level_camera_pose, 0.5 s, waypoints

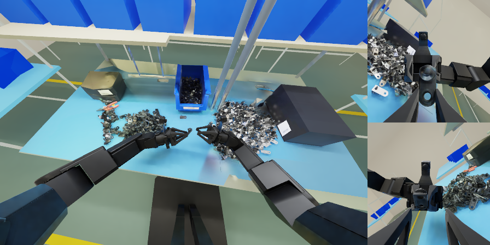R 75 456 210, -97 -21 15, -1 61 79, 42. L 8 454 194, 98 -14 11, 0 -62 -78, 19. Base. Camera 619, 0 87 50, 100 0 0
R519614302403479515499561579042 L502614298598486511500438422019 B500500500

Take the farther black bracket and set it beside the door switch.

R518614304404479516500562579041 L502614298598486510499438421000 B500500498
